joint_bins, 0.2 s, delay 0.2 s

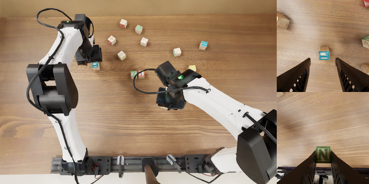R joints 32 96 61 -53 -7 45, 239 -77 76, -3 13 -99, -24 -96 -11, 29. L joints -1 132 109 -65 -1 -9, 454 246 57, 3 0 -100, 15 -99 0, 58. Camera 65 30 786, 31 0 -95, -2 -100 -1

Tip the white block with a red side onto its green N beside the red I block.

140 131 127 145 149 131 54 128 128 128 128 128 128 163
